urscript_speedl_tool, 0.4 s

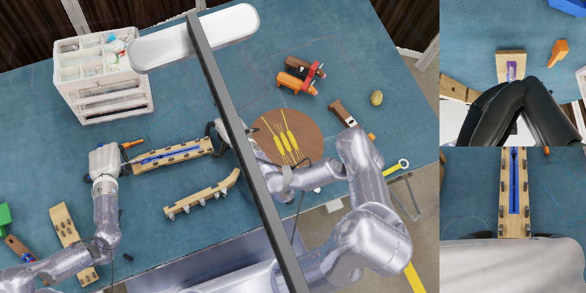R -24 1248 475, -68 70 -21, -30 0 95, 59, tips -17 89 125, -32 133 144, -31 74 86, -43 74 67, -58 71 57. L -246 1207 407, 62 74 26, -34 -5 94, 2, tips 15 99 106, 42 101 135, 34 77 77, 47 83 63, 62 81 51. Camera 1262, 0 94 35, 100 0 0

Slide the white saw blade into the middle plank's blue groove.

speedl(in_tool([0.001, -0.001, 0.004, 0.01, 0.00, 0.01]), a=5) # right
rq_move(255) # right
set_thumb([0.004, 0.009, -0.012]) # right
set_index([0.000, -0.018, -0.002]) # right
set_middle([0.000, 0.000, 0.000]) # right
set_ring([0.000, 0.000, 0.000]) # right
set_little([0.000, 0.000, 0.000]) # right
speedl(in_tool([0.000, 0.000, 0.000, 0.00, 0.00, 0.00]), a=5) # left
rq_move(255) # left
set_thumb([0.000, 0.000, 0.000]) # left
set_index([0.000, 0.000, 0.000]) # left
set_middle([0.000, 0.000, 0.000]) # left
set_ring([0.000, 0.000, 0.000]) # left
set_little([0.000, 0.000, 0.000]) # left
